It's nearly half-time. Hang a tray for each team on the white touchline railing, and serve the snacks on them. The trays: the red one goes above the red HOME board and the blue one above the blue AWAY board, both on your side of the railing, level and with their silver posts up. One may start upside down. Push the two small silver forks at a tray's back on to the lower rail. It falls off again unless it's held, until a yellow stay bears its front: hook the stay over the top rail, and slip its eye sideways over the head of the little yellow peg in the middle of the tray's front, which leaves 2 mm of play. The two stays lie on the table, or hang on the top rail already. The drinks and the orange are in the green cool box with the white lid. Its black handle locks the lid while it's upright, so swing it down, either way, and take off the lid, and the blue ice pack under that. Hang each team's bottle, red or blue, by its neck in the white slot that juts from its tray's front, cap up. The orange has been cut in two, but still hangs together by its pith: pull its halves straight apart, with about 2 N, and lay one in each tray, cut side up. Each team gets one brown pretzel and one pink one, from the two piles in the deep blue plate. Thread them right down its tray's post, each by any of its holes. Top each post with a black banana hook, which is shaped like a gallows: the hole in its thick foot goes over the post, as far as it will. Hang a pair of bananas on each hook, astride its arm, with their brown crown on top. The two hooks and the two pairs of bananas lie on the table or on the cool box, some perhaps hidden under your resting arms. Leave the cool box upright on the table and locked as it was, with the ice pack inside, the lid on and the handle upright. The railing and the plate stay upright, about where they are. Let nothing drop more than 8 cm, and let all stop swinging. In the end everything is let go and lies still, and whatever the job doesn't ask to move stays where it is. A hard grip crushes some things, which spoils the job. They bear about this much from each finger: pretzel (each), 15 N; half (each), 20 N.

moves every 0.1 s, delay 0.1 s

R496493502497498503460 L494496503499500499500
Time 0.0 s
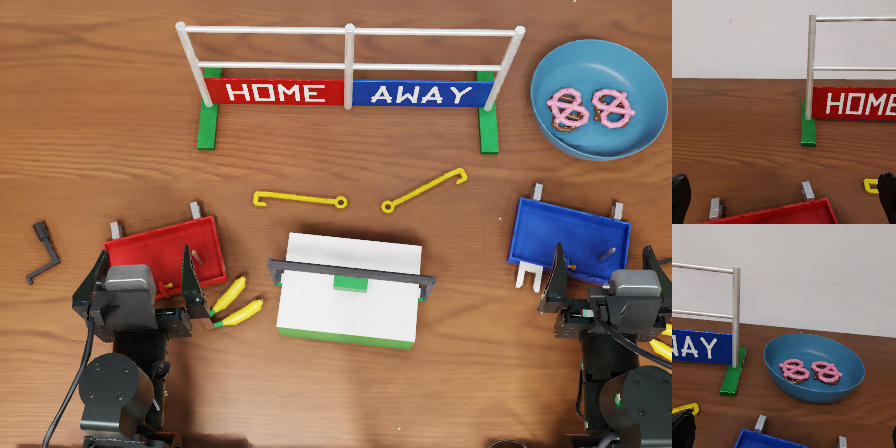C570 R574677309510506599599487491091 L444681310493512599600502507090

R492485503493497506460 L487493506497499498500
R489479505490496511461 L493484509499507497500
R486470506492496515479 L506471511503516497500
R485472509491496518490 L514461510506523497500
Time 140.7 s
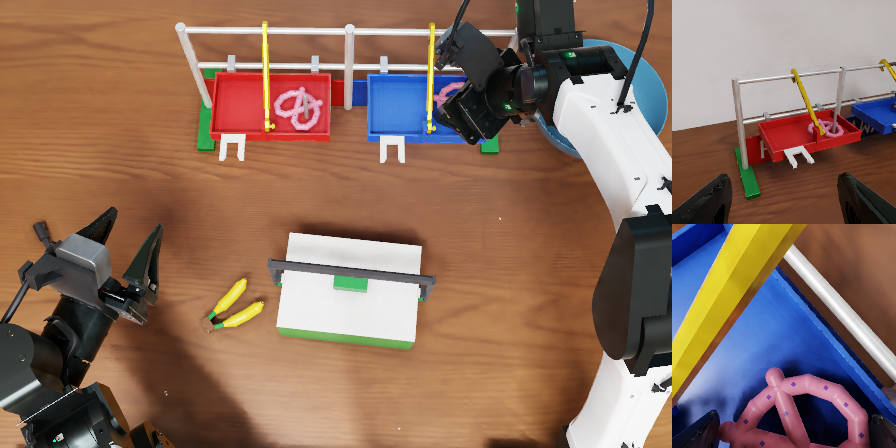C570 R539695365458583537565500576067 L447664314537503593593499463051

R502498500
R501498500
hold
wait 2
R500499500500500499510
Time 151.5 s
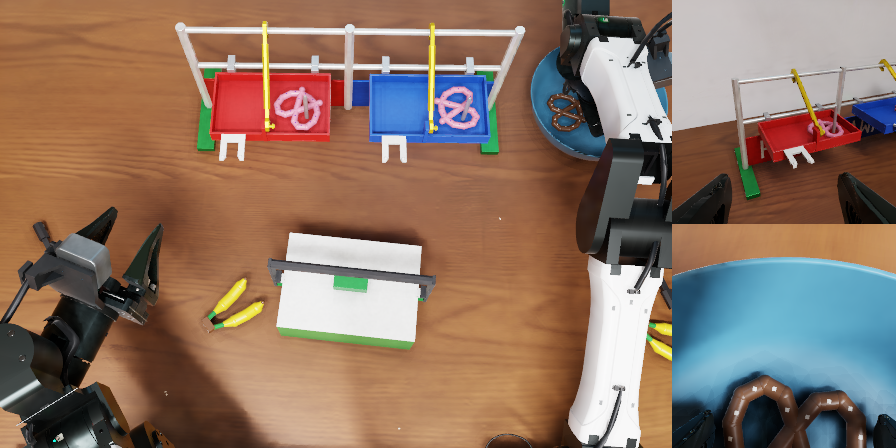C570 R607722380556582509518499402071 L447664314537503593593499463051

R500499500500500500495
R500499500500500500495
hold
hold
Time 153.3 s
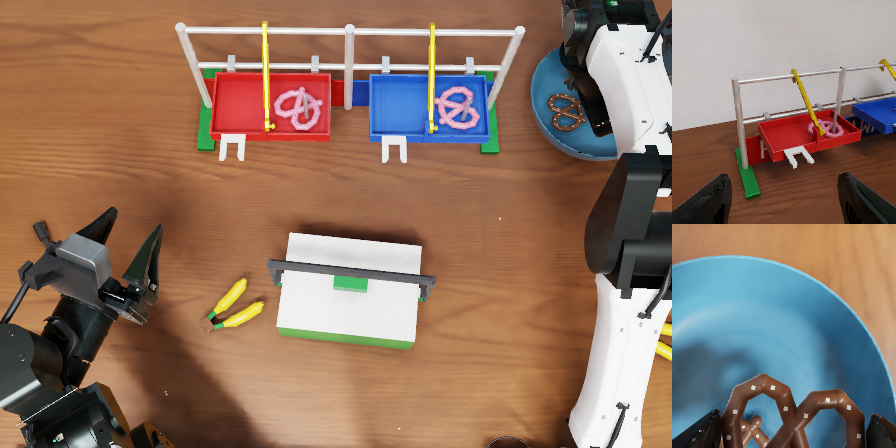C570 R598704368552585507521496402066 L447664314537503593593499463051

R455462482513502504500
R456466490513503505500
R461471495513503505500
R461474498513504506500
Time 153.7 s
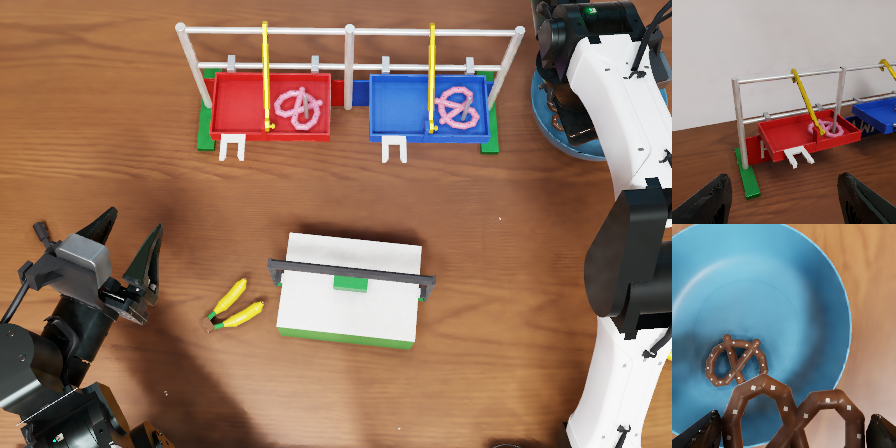C570 R584693362547587515523504403066 L447664314537503593593499463051

R460473500514504507500
R458472502514504507500
R457470504515504508500
R456468507515505509500
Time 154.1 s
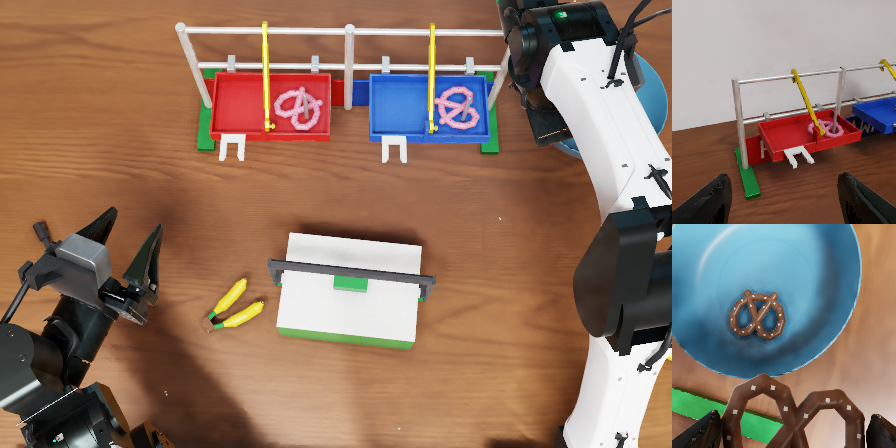C570 R572689360541589520521512403066 L447664314537503593593499463051

R456465510517505510500
R457464512517505511500
R460468511515505510500
R465469511513505509500
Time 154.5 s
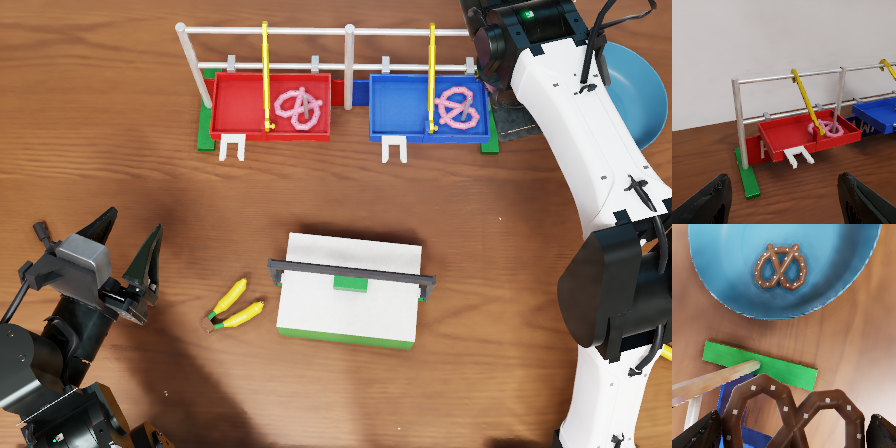C570 R559684361534590527518522404066 L447664314537503593593499463051

R470474510512505508500
R479483509509504505500
R482491508507504504500
R483494509507503504500
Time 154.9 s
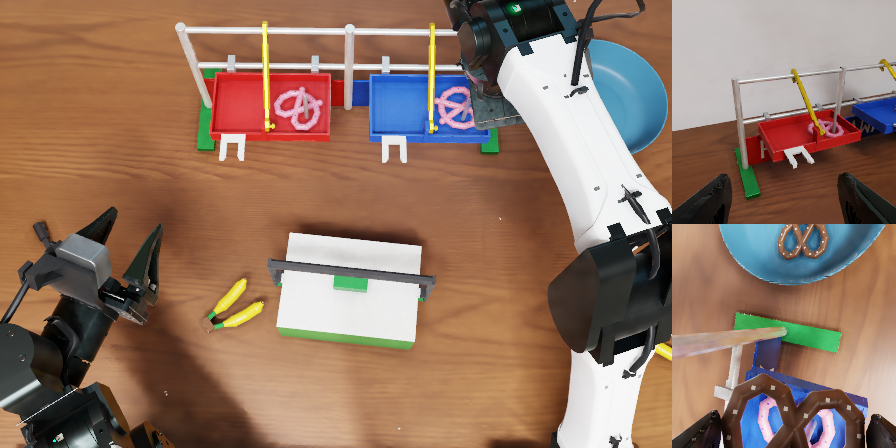C570 R552678363528590532514530405066 L447664314537503593593499463051

R482497510506502503500
R482498510506502503500
R483498511506502503500
R483499512506502503500
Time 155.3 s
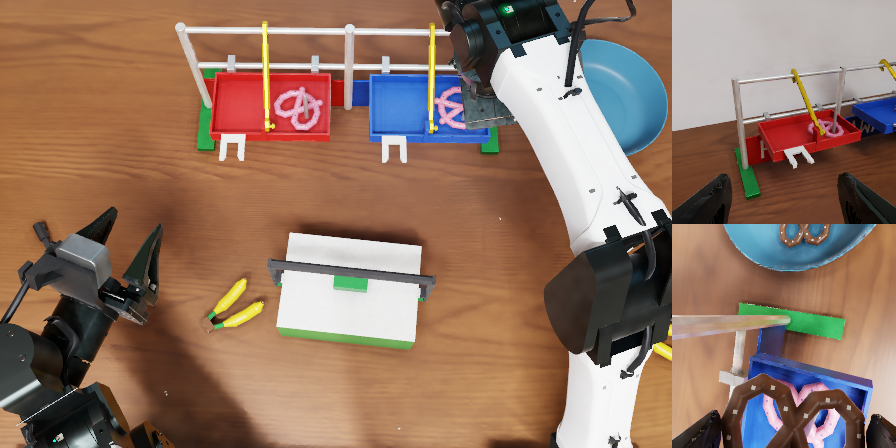C570 R549678362526591533512531406066 L447664314537503593593499463051

R483498512506502502500
R484498512506502502500
R487498511506501502500
R490497510506501501500
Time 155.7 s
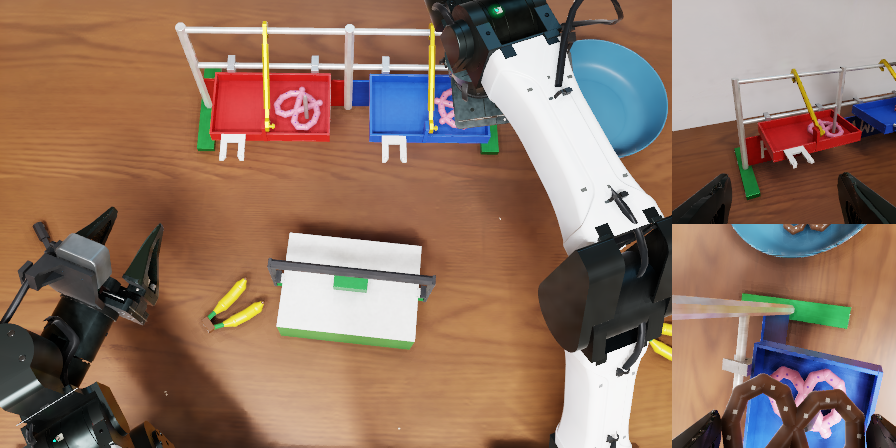C570 R546679363524591534511533406066 L447664314537503593593499463051

R492497508505501501500
R493498506504501500500
R493498506504501500500
R493498506504501500500
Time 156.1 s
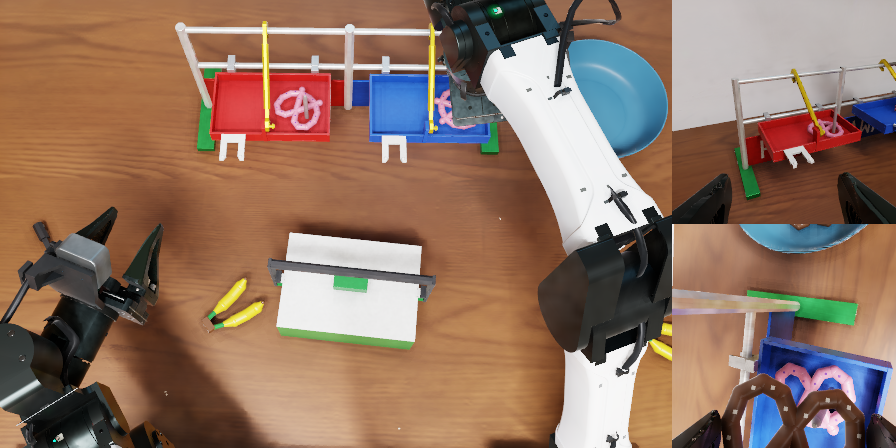C570 R545678364523590536510534407066 L447664314537503593593499463051

R495498505503501500500
R498499504
R501499503
R501499503
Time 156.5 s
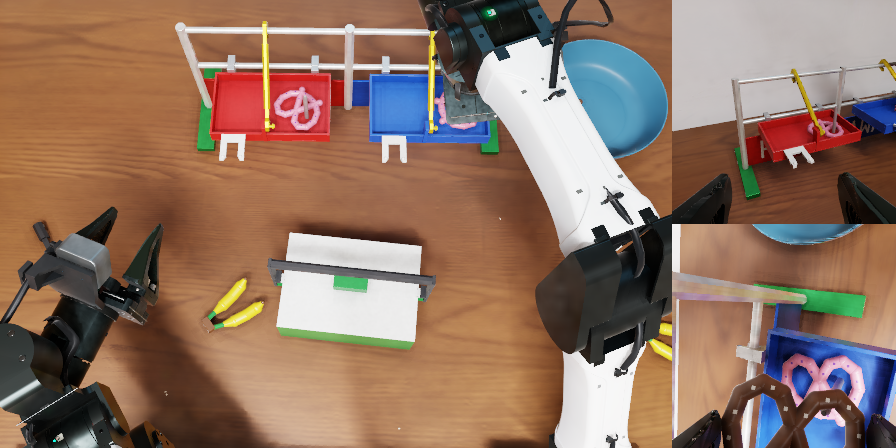C570 R544678365523590538510537407066 L447664314537503593593499463051

R501499502
hold
hold
hold
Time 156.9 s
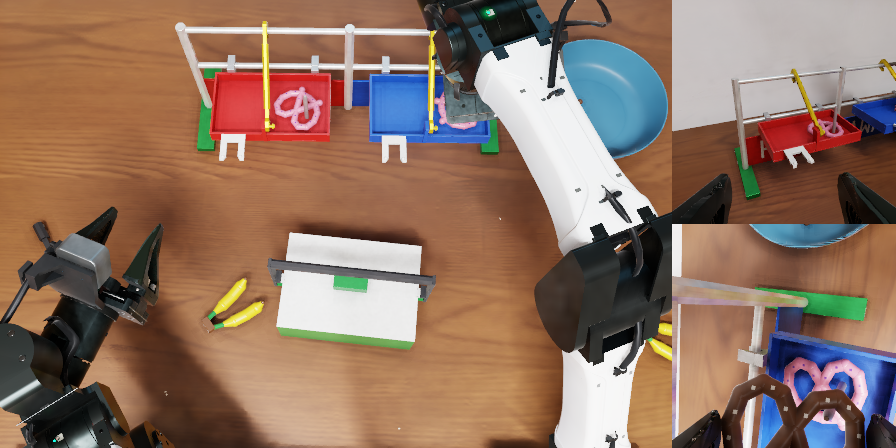C570 R544678365524589538509537408066 L447664314537503593593499463051

hold
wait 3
R500502501501501498500
R500504501502502497500
R501506500501502497500
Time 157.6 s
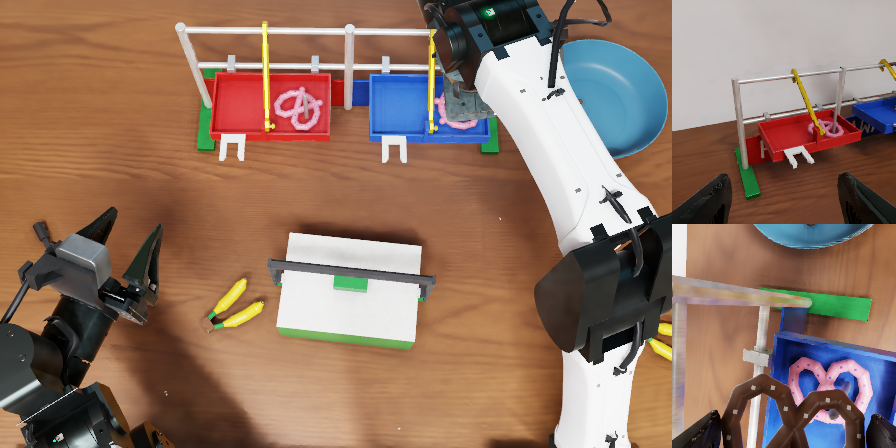C570 R544677367524588541509539409066 L447664314537503593593499463051

R502510498
R503514496498501498500
R503517495497501498500
R503519493496500498500
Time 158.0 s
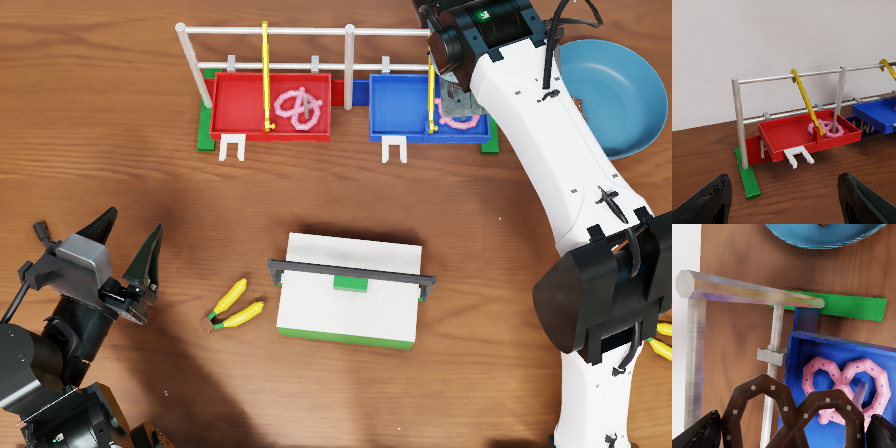C570 R543678368525587542509541409066 L447664314537503593593499463051

R503517493497500499500
R503518493496500499500
R502518492496500500500
R501517494
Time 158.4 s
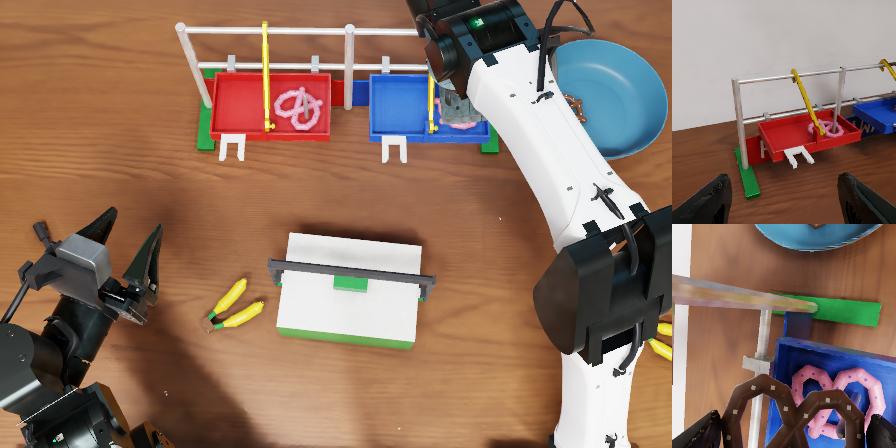C570 R544681367527587541509540409066 L447664314537503593593499463051

R500517495
R500515495
R500514495
R500512495
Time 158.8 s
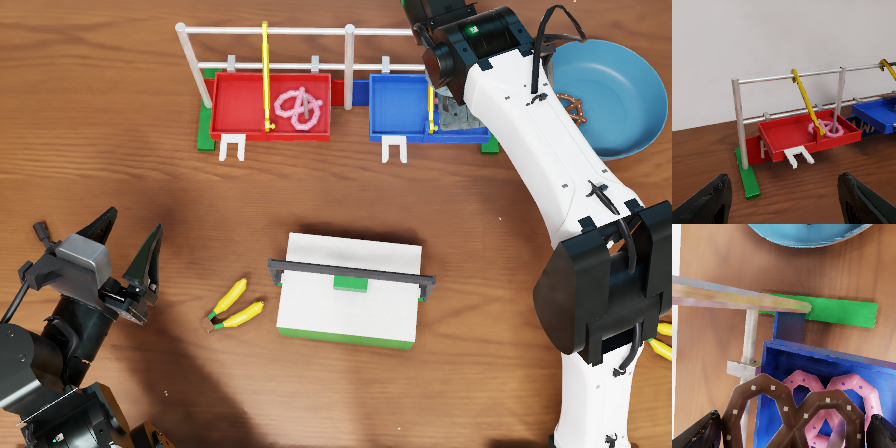C570 R544685367527587540509539409066 L447664314537503593593499463051

R500509495
R500507495
R500505495
R500505495
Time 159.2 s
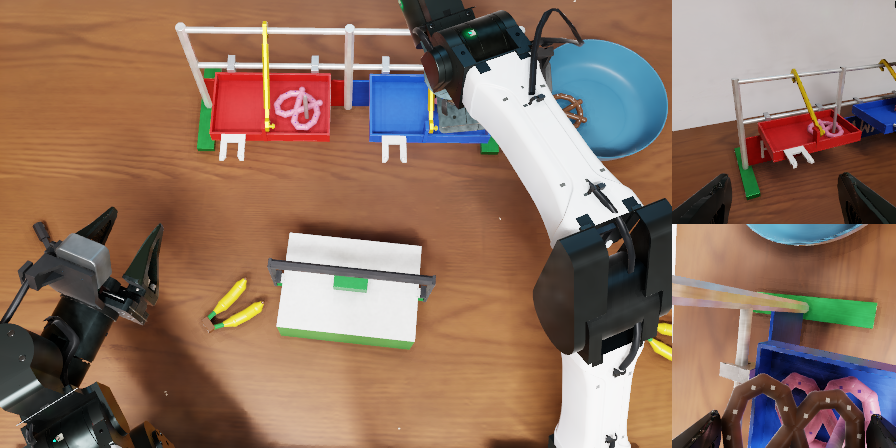C570 R544686367527587540509539409066 L447664314537503593593499463051

R500505495
R500505495
R500503495
R501500495
R501497497
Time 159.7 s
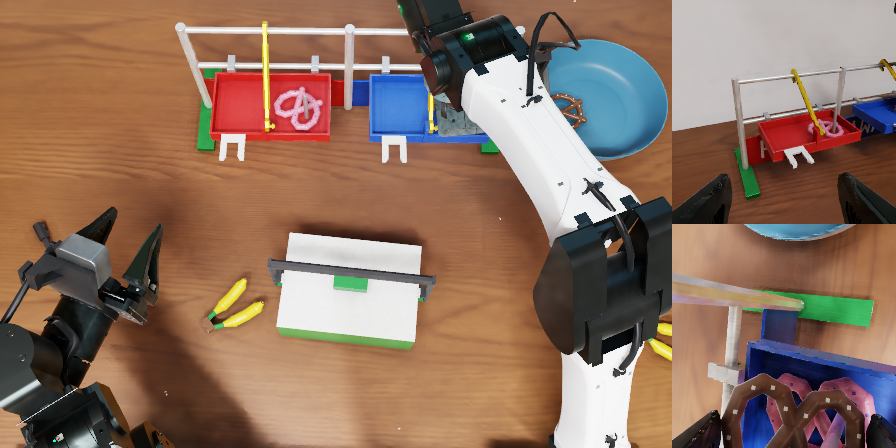C570 R544689367527588539509538408066 L447664314537503593593499463051

R501495498
R501494499
R502494499
R502495499
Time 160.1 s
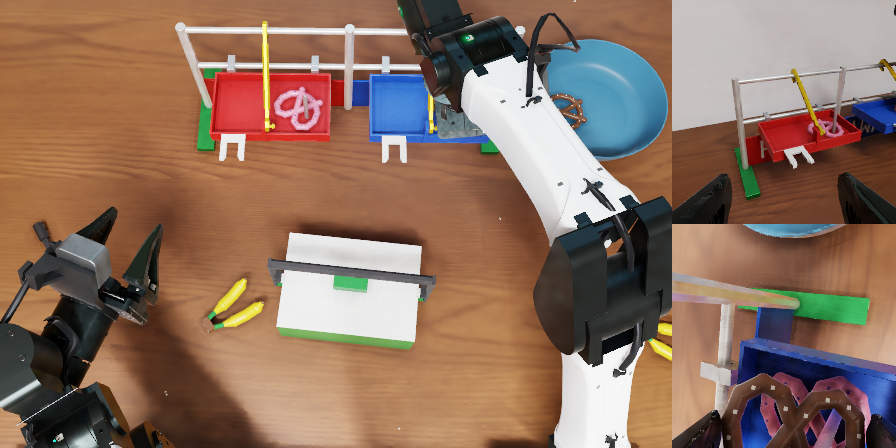C570 R544689366526588539509538408066 L447664314537503593593499463051

R501497499
hold
hold
hold
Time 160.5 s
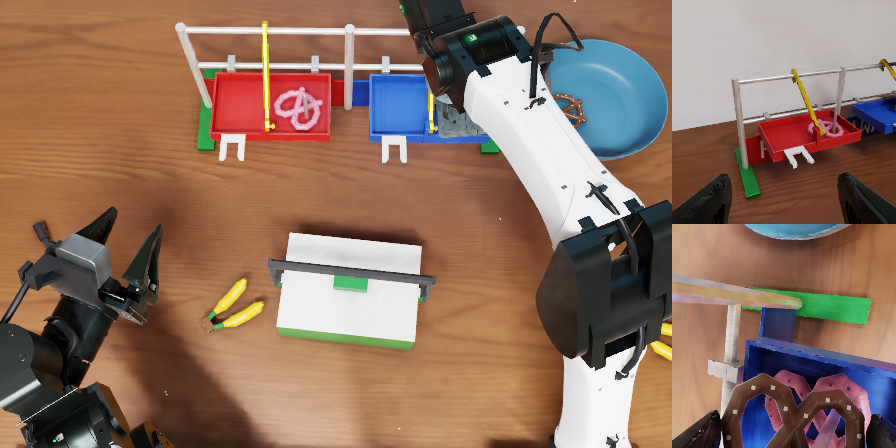C570 R544688366526588539509538408066 L447664314537503593593499463051

R501501500500500499495
R501501500500500499495
hold
R501500501500500499508
hold
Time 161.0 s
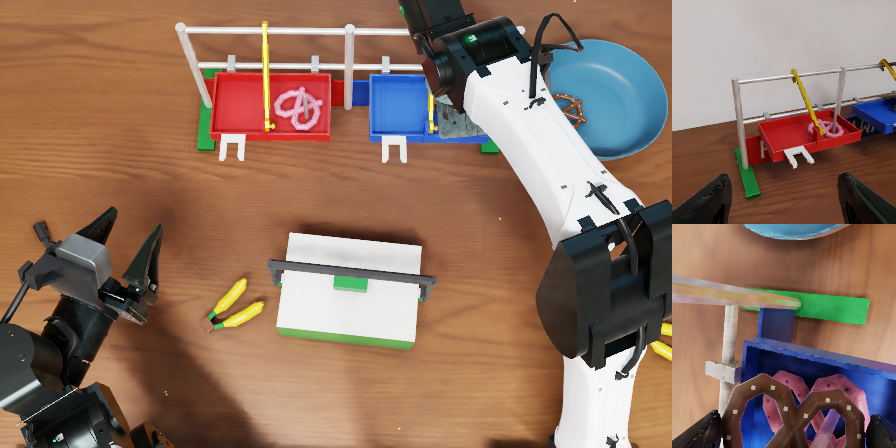C570 R544688366526588539509538408066 L447664314537503593593499463051

R496489500502500500500
R491478499504499501500
R500473493502499500500
R509468488501499499500
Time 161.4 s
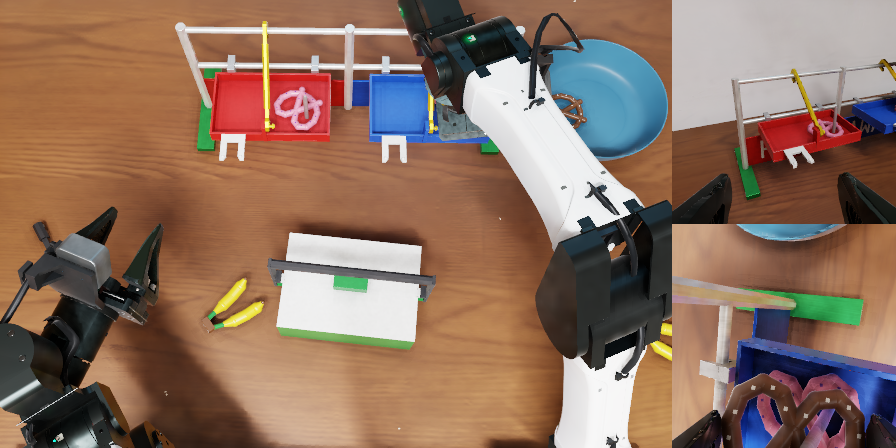C570 R544687365526589538510537408066 L447664314537503593593499463051

R517470486498493498500
R521475488496487497500
R524486488493482496500
R525497486491479495500
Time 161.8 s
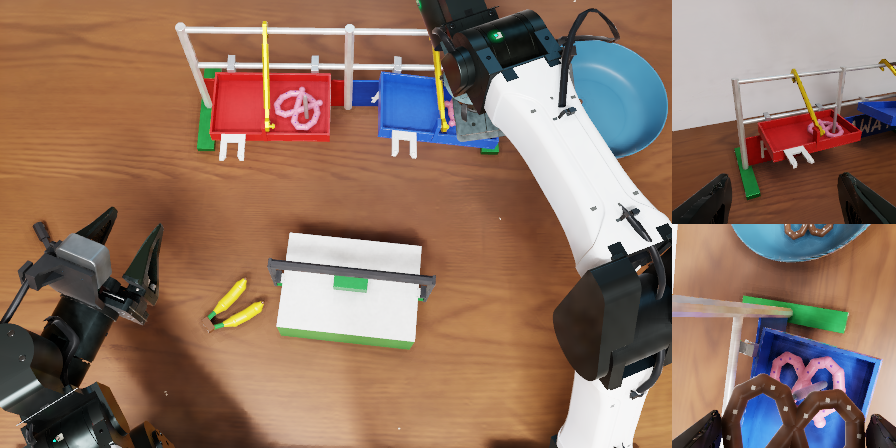C570 R548678360526589539515536408066 L447664314537503593593499463051

R522503485490476495500
R519503487490474496500
R518502489491473496500
R517503491492473496500
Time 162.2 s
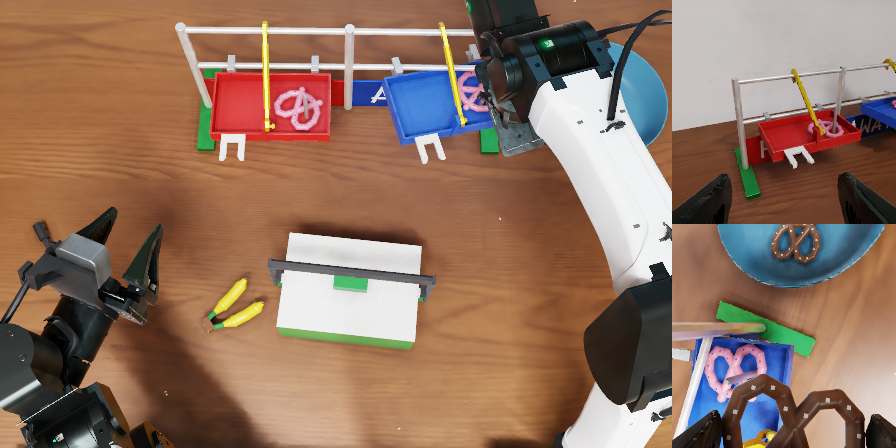C570 R557678355523591535535526410066 L447664314537503593593499463051

R516505493493473496500
R515507494493472497500
R514509497494472497500
R513511500494472497500
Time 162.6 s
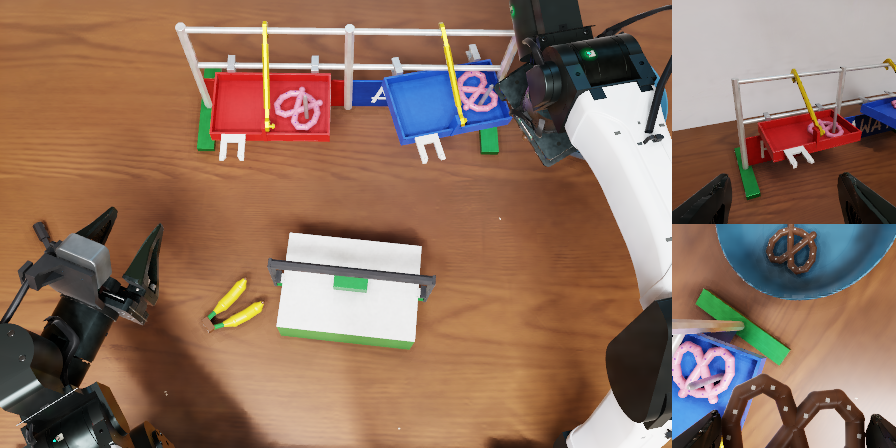C570 R563680352519592533555518419066 L447664314537503593593499463051

R513513504495472497500
R512514506495472497500
R513516509496472497500
R513519512496471497500
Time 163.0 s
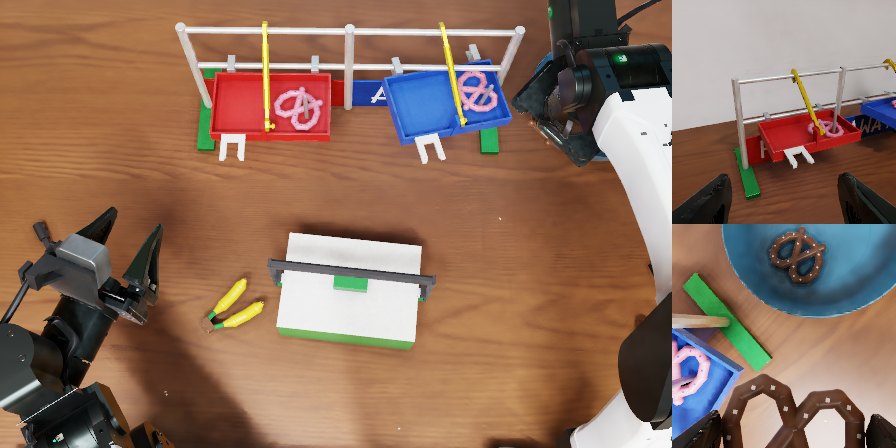C570 R569683353514593534573513433066 L447664314537503593593499463051

R514525514496471497500
R514531517495471496500
R514538519494470496500
R515541520494469496500
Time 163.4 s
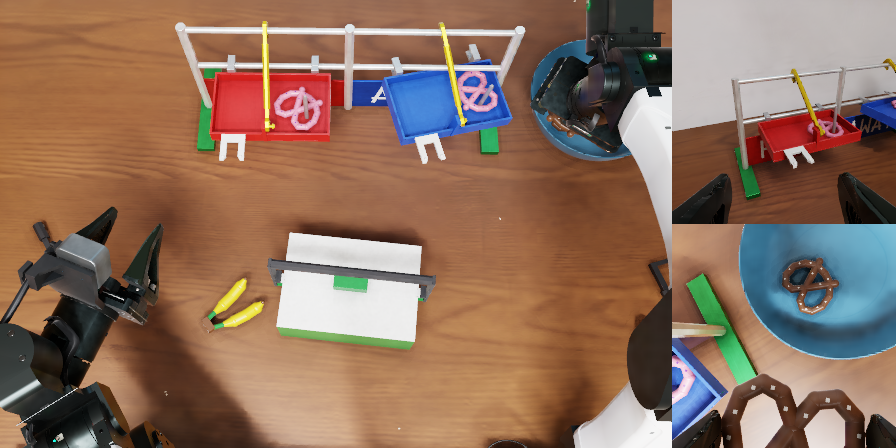C570 R575686357510592538588510453066 L447664314537503593593499463051

R516539521496468496500
R516536523498468496500
R515534522500469496500
R512531521500472496500
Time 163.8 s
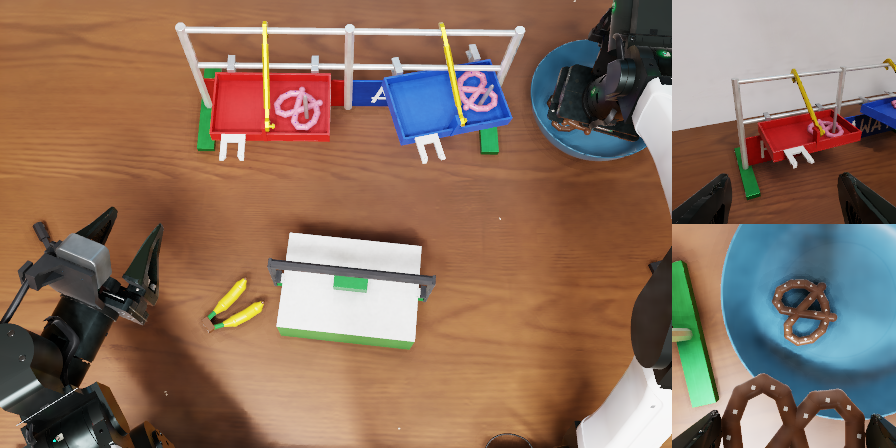C570 R582696363506592538597503477066 L447664314537503593593499463051

R509526517500476497500
R505524515500481499500
R503520515501485500500
R502518514501489501500
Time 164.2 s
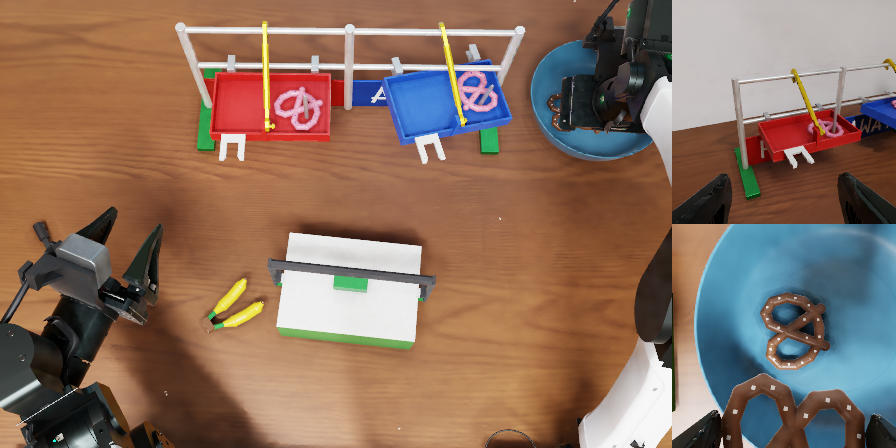C570 R586702366503592539600498497066 L447664314537503593593499463051

R501517513501491501500
R501516512501492501500
R501516511500493502500
R502517510500494502500
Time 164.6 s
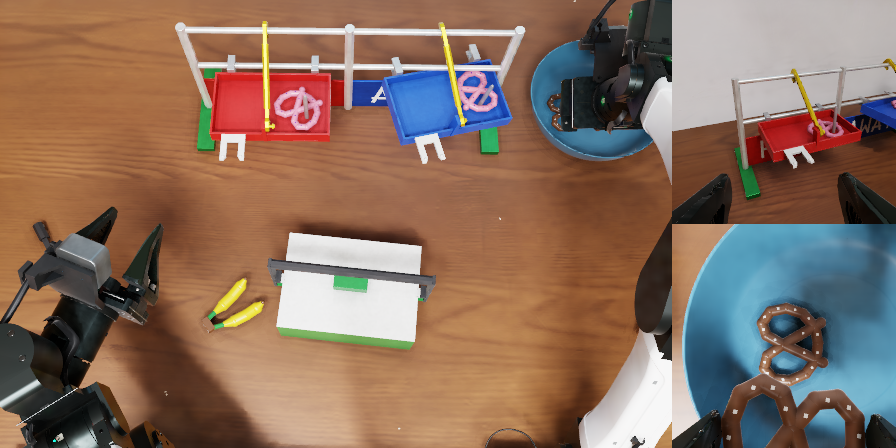C570 R587705368501592540600497504066 L447664314537503593593499463051

R502517511500494502500
R501513511500495502500
R500511509500496502500
R499507510501497502500
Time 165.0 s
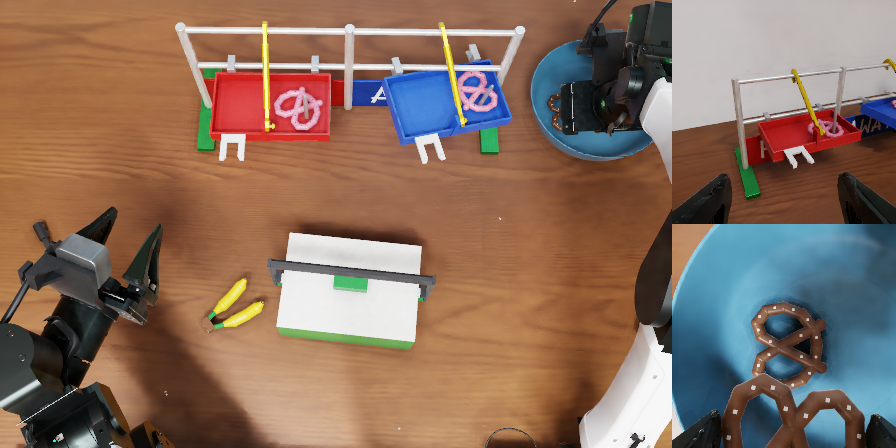C570 R588708369501592539600496507066 L447664314537503593593499463051

R499506509501497503500
R499506509501497503500
R499506509501497503500
R499506506
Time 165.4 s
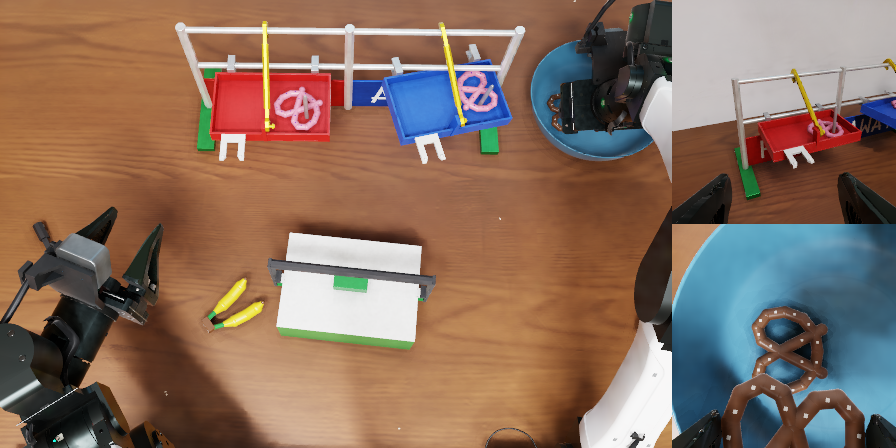C570 R588708370500592540600497508066 L447664314537503593593499463051

R499504504
R499501503
R500499502
hold
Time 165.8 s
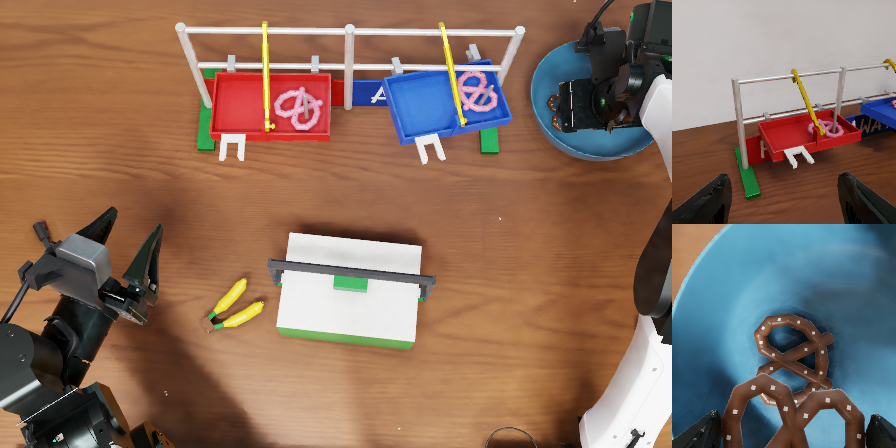C570 R588710371497592540600499510066 L447664314537503593593499463051

hold
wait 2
R498510506
R497518511499499500500
R496521510
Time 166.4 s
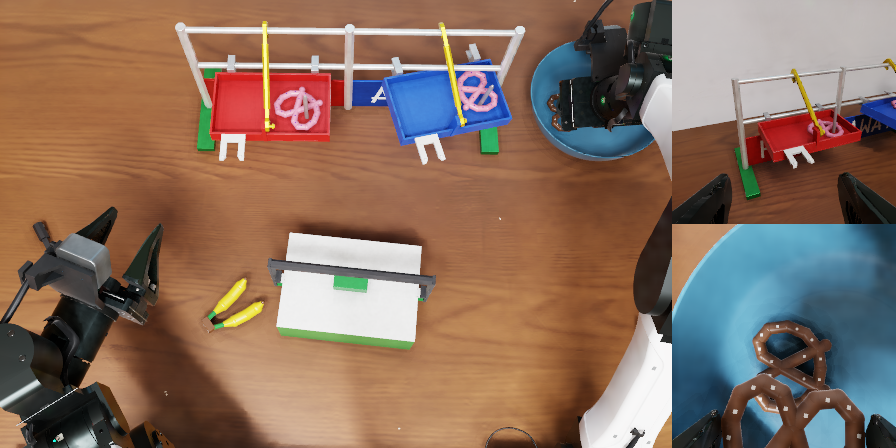C570 R588711373497591541600499510066 L447664314537503593593499463051

R495520507
R495515507
R495508506
R495508504
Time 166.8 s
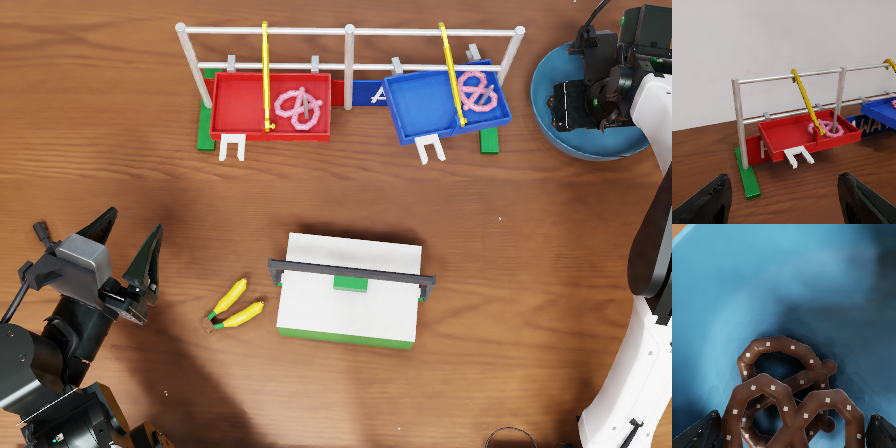C570 R589717375497592540600499510066 L447664314537503593593499463051

R496508504
R495506504
R497506502
R499506502
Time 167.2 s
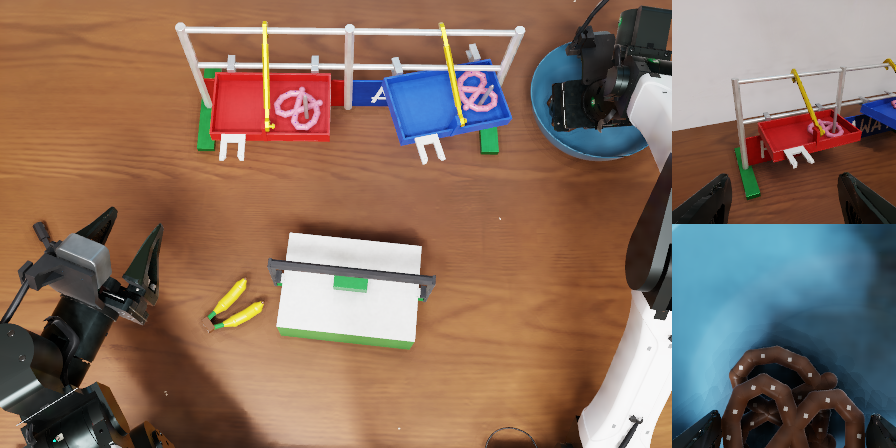C570 R589719376497592540600499510066 L447664314537503593593499463051

R500507502
R499509501
R498511500
R498511498
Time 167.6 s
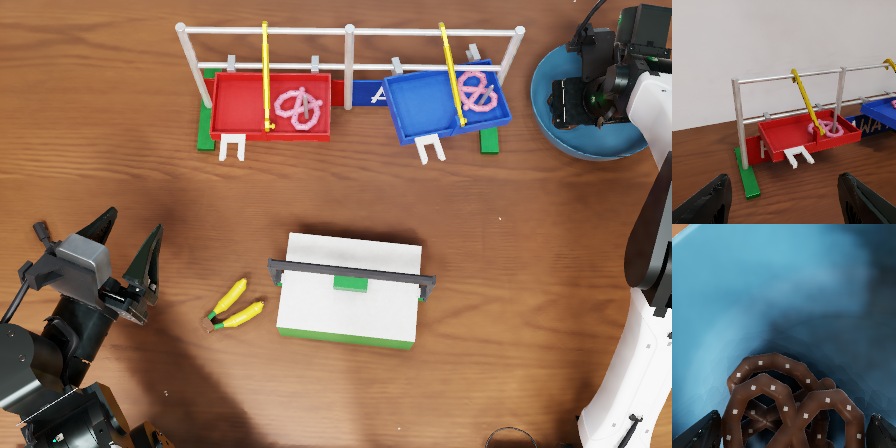C570 R589719378497591541600499510066 L447664314537503593593499463051

R497511497
R497511496497500500500
R497511496497500501500
R497511496497500501500
R497511495497500500500
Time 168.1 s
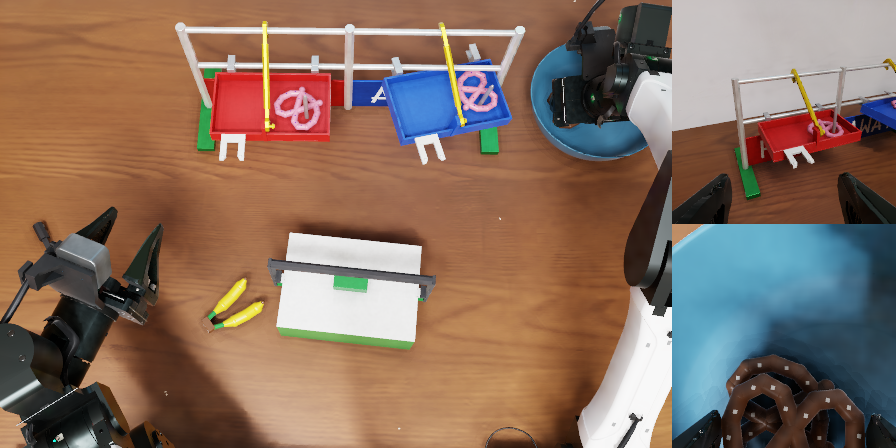C570 R589719379497591542599498510066 L447664314537503593593499463051

R497510495497500500500
R497510495497500501500
R498510495497500501500
R498510495
R498510495
R497510495
R497510495
R497510495
R498510495
R498510495
R495500491
R492490486
R494477480
R499463475
R500463480
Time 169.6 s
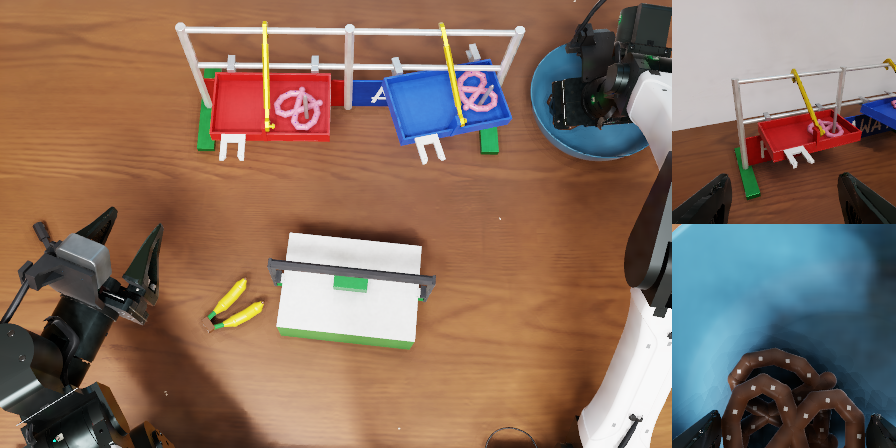C570 R588719374496593536599500510066 L447664314537503593593499463051

R499464492504500499500
R500468497505500499500
R500473496504500499500
R501474497505500499500
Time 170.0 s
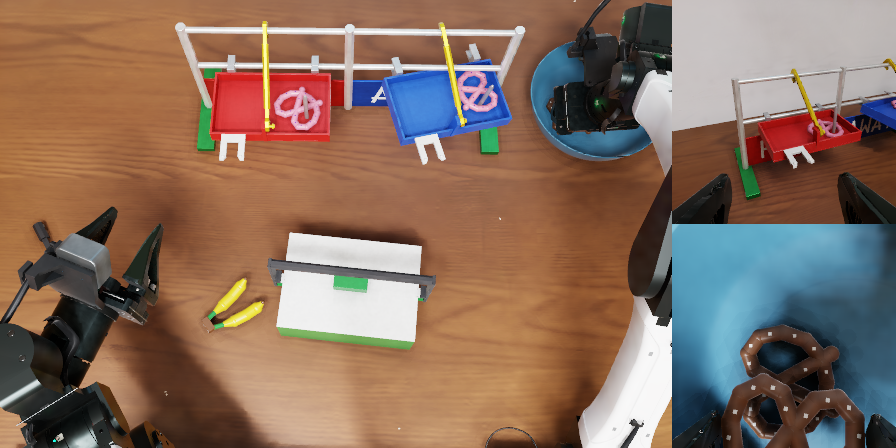C570 R588716372496593536599500510066 L447664314537503593593499463051

R501474497505500499500
R501473498505500499500
R501471500506500499500
R501473501506500499500
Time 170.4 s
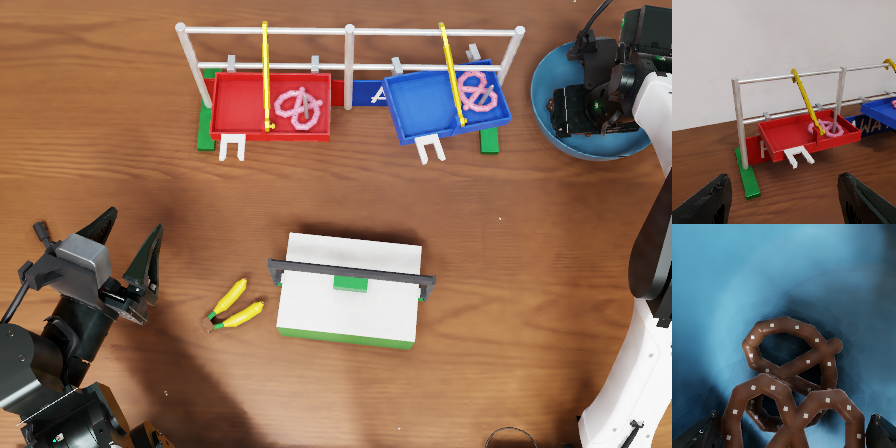C570 R588716371496593535599500510066 L447664314537503593593499463051

R501481501504500499500
R501491500
hold
R501502499
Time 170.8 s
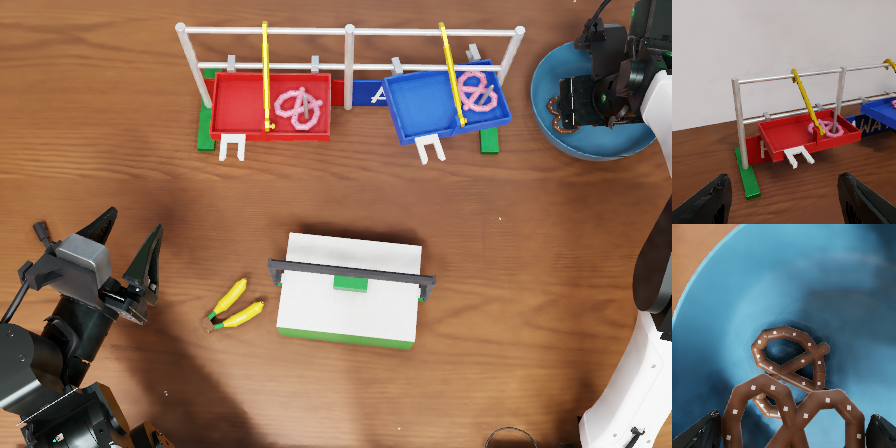C570 R588710372497592540599499510066 L447664314537503593593499463051

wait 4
R500512503499497500500
R499520505499494501500
R499522506499494501500
R496528506497495501500
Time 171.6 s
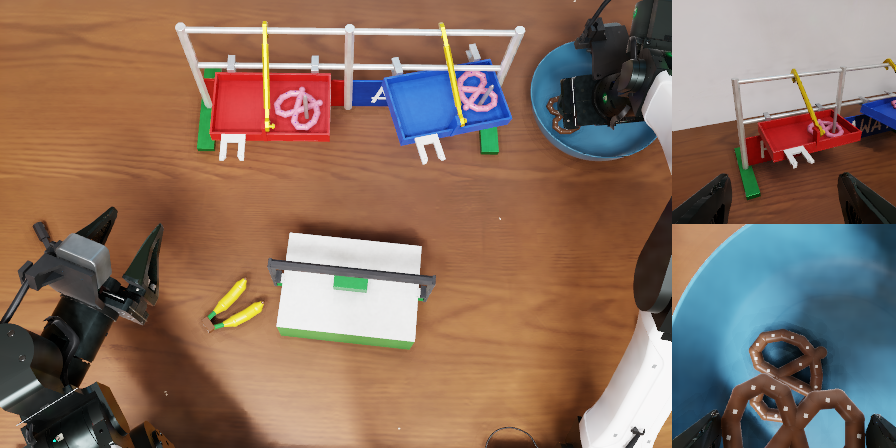C570 R589710373496591541599498514066 L447664314537503593593499463051

R494531506497497501500
R494527507497498501500
R493523507498498501500
R494522507
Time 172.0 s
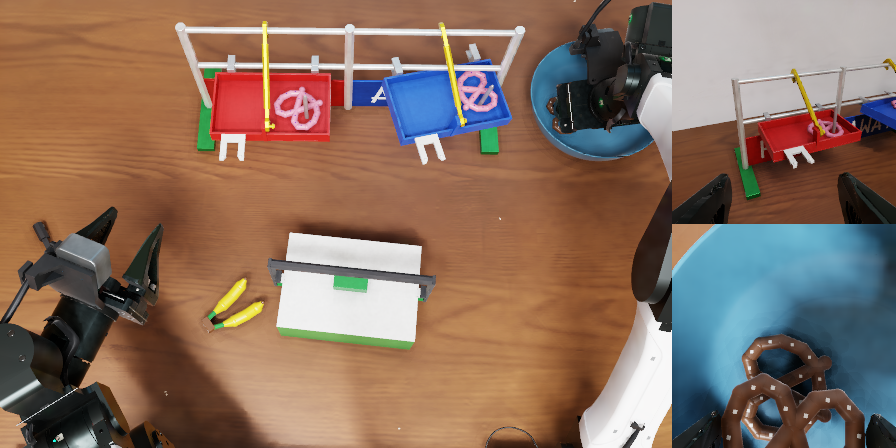C570 R589715374495592540599499515066 L447664314537503593593499463051

R495518507
R497518506
R499517507
R499517508499500501500
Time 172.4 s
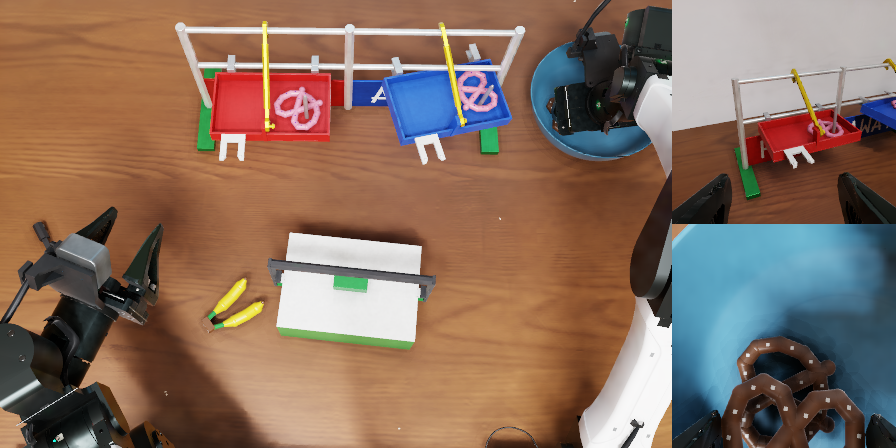C570 R589717374495592540599499515066 L447664314537503593593499463051

R499517509
R499515510
R499513509
R499511508
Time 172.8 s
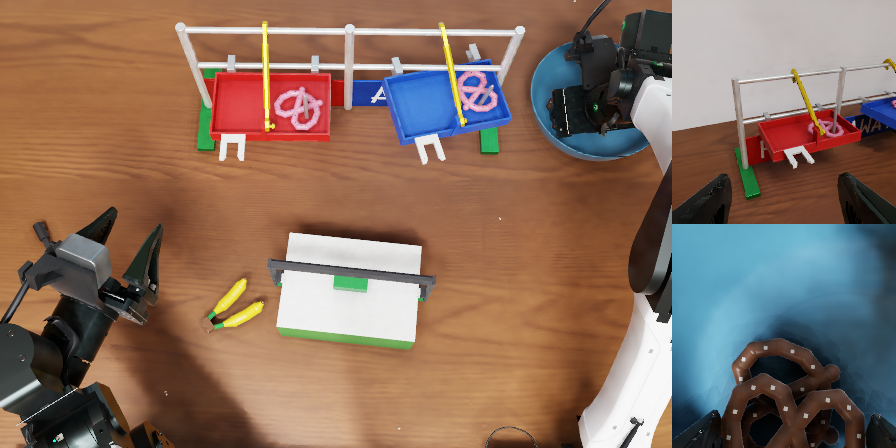C570 R589719374495592539599499516066 L447664314537503593593499463051

R499511507
R499511507
R499511507
R499511507
R498510504
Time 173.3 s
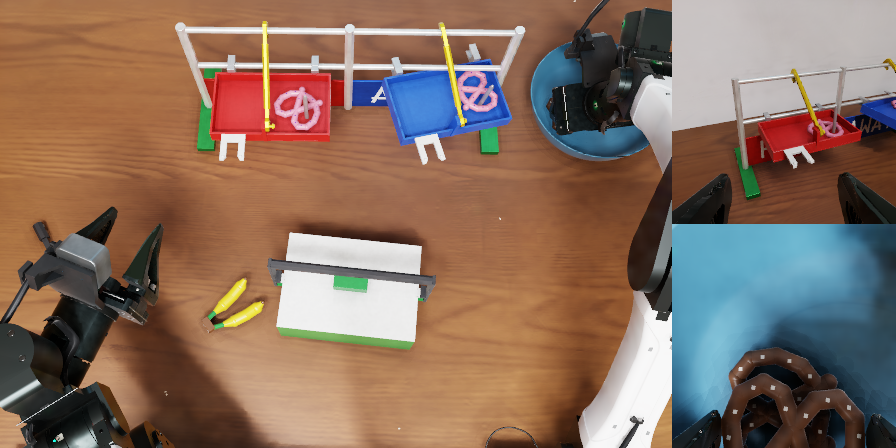C570 R589719376495591540599499516066 L447664314537503593593499463051

R498510500
R498510498
R498510497
R498510497
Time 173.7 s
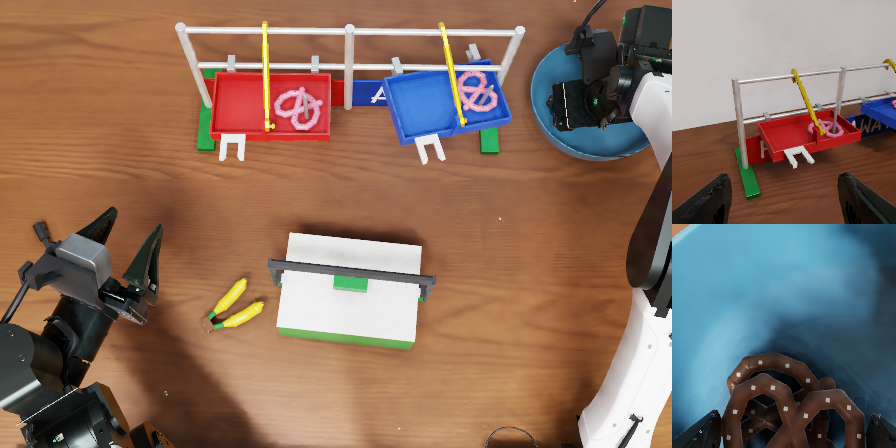C570 R589719378495591541599499516066 L447664314537503593593499463051

R498510496
R498510496497500501500
R498510496497500501500
R498510496497500501500
R498510495497500501500
R498510495497500501500
R498510494497500500500
R498510494497500500500
R498510494497500501500
R498499490497500501500
R497489485497500500500
R497476480
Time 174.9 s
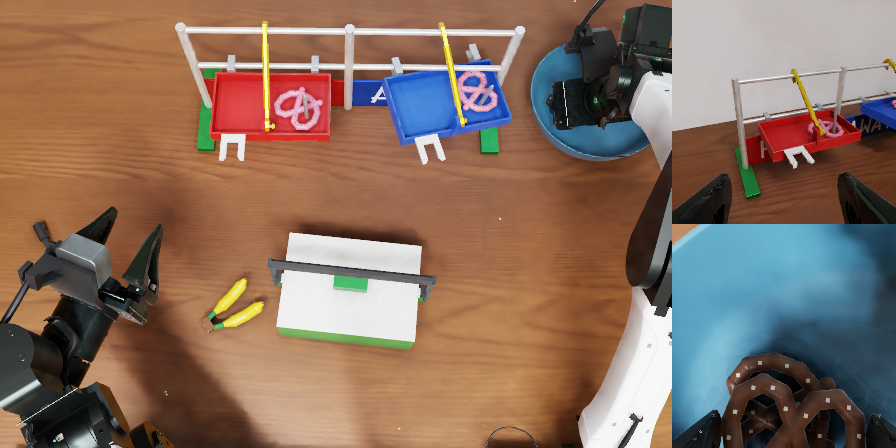C570 R589719378495591541599499516066 L447664314537503593593499463051

R498463475
R500463481
R502464492504500499500
R502468497505500499500
